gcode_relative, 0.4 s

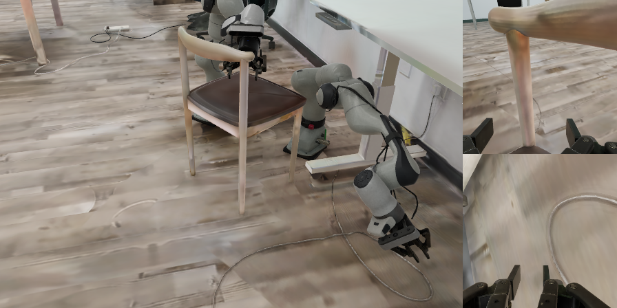R -561 -957 91, 14 -64 -75, -33 69 -65, 31. L -588 -256 564, -83 -37 -42, -41 91 0, 88. Camera -1655 -947 1107, 68 47 -56, 57 -82 0

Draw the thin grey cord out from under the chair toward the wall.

M2
